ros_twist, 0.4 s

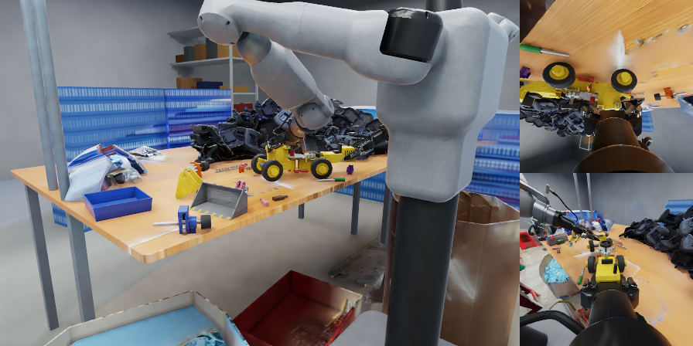R 369 -249 64, 61 62 -50, 71 -70 0, 56. L 501 -48 101, 76 -41 -51, 46 89 -3, 85. Camera -249 853 295, 67 -71 -23, -73 -68 0

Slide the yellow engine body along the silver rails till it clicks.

right_twist: {linear: {x: 0.020, y: 0.020, z: -0.002}, angular: {x: 0.00, y: 0.00, z: 0.00}}
right_gripper: {position: 0.015}
left_twist: {linear: {x: 0.001, y: 0.000, z: 0.001}, angular: {x: 0.01, y: 0.00, z: 0.00}}
left_gripper: {position: 0.086}
